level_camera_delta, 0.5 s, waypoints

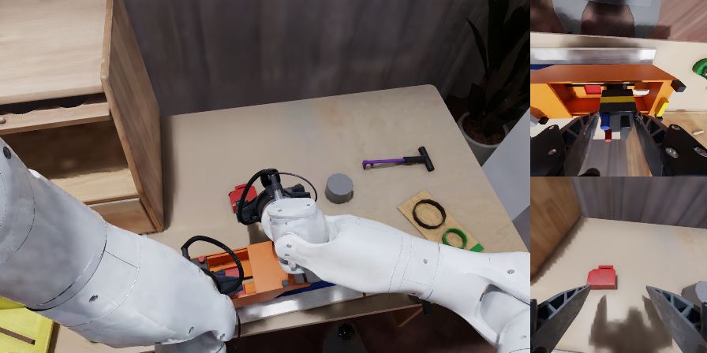R 2 731 420, -22 71 67, 95 1 31, 85. L -122 684 229, -13 87 48, -98 -3 -22, 47. Camera 817, 0 84 55, 100 0 0

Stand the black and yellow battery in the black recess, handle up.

R500500500500500500501 L500514502501499501455
